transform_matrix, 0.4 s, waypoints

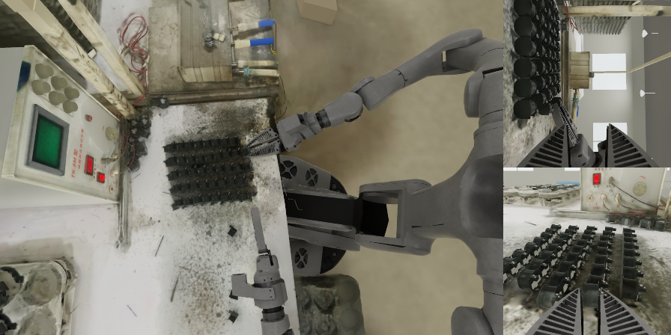R 483 -130 28, 81 43 -39, 47 -88 0, 18. L 430 76 109, 34 -94 -2, -1 -2 100, 43. Camera 431 134 885, 4 -24 -97, -98 -18 0
right matrix: 0.340 0.471 0.814 0.483 0.185 -0.882 0.434 -0.130 0.922 0.003 -0.387 0.028; gripper: 0.018
left matrix: 0.939 -0.006 0.343 0.430 0.343 -0.022 -0.939 0.076 0.013 1.000 -0.019 0.109; gripper: 0.043

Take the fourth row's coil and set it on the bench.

right matrix: 0.344 0.472 0.812 0.478 0.185 -0.882 0.434 -0.130 0.921 0.001 -0.391 0.063; gripper: 0.008
left matrix: 0.939 -0.002 0.344 0.429 0.344 -0.004 -0.939 0.075 0.003 1.000 -0.004 0.112
